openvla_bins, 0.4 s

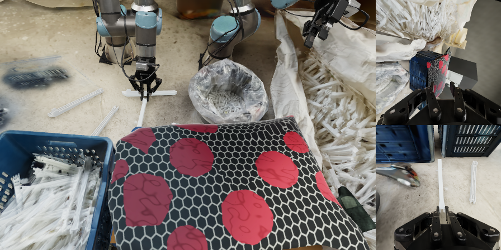R -176 -114 1010, -10 87 48, -99 -11 0, 18. L 354 -238 678, -40 90 -18, 22 -10 -97, 49. Camera 842, 6 -54 -84

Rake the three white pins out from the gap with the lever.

133 131 127 127 161 177 0 128 128 128 128 128 128 141
